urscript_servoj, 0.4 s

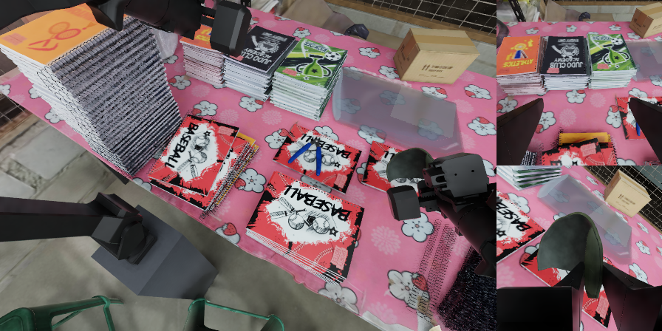R joints 24 89 43 14 6 -27, 402 -151 128, 82 25 -52, 50 -75 44, 13. L joints -1 69 74 -44 0 -1, 354 305 298, 78 -1 -62, 0 -100 1, 86. Camera 34 41 516, 44 28 -85, 52 -85 -1
servoj([0.4206, 1.5496, 0.7533, 0.2449, 0.1101, -0.4671]) # right
rq_move(216) # right
servoj([-0.0117, 1.2117, 1.2996, -0.7596, 0.0017, -0.0159]) # left
rq_move(0) # left

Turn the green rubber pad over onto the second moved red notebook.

servoj([0.3969, 1.8134, 0.8882, 0.5307, 0.1449, -1.3822]) # right
rq_move(255) # right
